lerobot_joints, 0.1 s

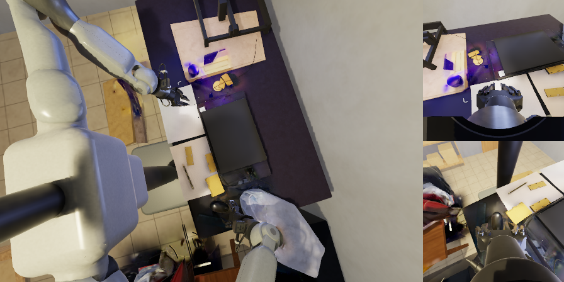R joints 46 52 -125 88 15 40 -45, 349 -241 63, -39 17 -91, 39 92 0, 79. L joints 6 7 74 -129 -84 16 -27, 302 334 84, 50 -9 -86, -19 -98 0, 24. Camera 345 -11 989, 3 13 -99, 97 -24 0
{"right_j1.pos": 45.7, "right_j2.pos": 52.2, "right_j3.pos": -124.8, "right_j4.pos": 87.8, "right_j5.pos": 14.8, "right_j6.pos": 40.3, "right_j7.pos": -44.6, "right_grip.pos": 89, "left_j1.pos": 5.7, "left_j2.pos": 6.9, "left_j3.pos": 73.6, "left_j4.pos": -128.5, "left_j5.pos": -84.4, "left_j6.pos": 16.0, "left_j7.pos": -26.9, "left_grip.pos": 27}

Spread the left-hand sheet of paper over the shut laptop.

{"right_j1.pos": 45.7, "right_j2.pos": 52.2, "right_j3.pos": -124.8, "right_j4.pos": 87.8, "right_j5.pos": 14.8, "right_j6.pos": 40.3, "right_j7.pos": -44.6, "right_grip.pos": 89, "left_j1.pos": 7.3, "left_j2.pos": 14.2, "left_j3.pos": 75.9, "left_j4.pos": -127.9, "left_j5.pos": -85.1, "left_j6.pos": 11.1, "left_j7.pos": -24.2, "left_grip.pos": 36}
